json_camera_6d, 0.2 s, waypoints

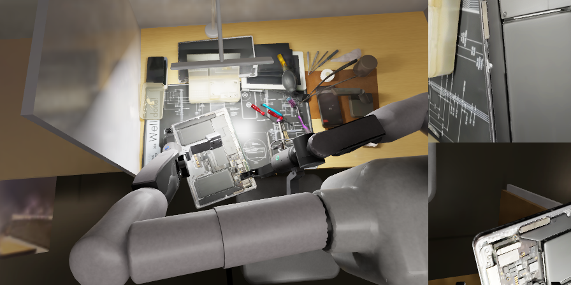R 130 111 849, -40 33 86, -91 1 -42, 70. L -152 -34 912, -18 -41 89, 20 87 44, 0. Camera 899, 0 -29 -96
{"right": {"position": [0.130, 0.111, 0.849], "rotation": [0.151, 0.945, -0.292, -0.906, 0.014, -0.424], "gripper": 0.070}, "left": {"position": [-0.152, -0.034, 0.912], "rotation": [0.962, -0.264, 0.077, 0.204, 0.872, 0.444], "gripper": 0.000}}

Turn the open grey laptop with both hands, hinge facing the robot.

{"right": {"position": [0.132, 0.112, 0.857], "rotation": [0.154, 0.946, -0.285, -0.905, 0.020, -0.424], "gripper": 0.070}, "left": {"position": [-0.156, -0.030, 0.918], "rotation": [0.950, -0.298, 0.090, 0.227, 0.863, 0.451], "gripper": 0.000}}
